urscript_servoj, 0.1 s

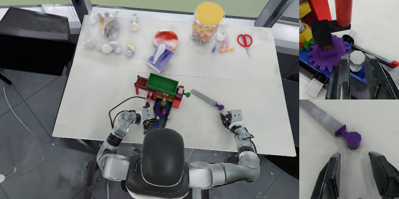R joints -31 -81 64 24 85 -17 23, 325 -330 31, 82 23 -52, 28 -96 3, 35. L joints -20 26 -14 -19 -1 37 -59, 260 9 49, 24 -84 -49, -96 -27 -1, 16. Camera -41 37 993, 39 2 -92, 9 -100 2
servoj([-0.5404, -1.4096, 1.1102, 0.4231, 1.4817, -0.2880, 0.3952]) # right
rq_move(150) # right
servoj([-0.3560, 0.4479, -0.2385, -0.3398, -0.0127, 0.6496, -1.0345]) # left
rq_move(207) # left

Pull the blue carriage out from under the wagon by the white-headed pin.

servoj([-0.3715, 0.4526, -0.2302, -0.3744, -0.0187, 0.6927, -1.0461]) # left
rq_move(248) # left
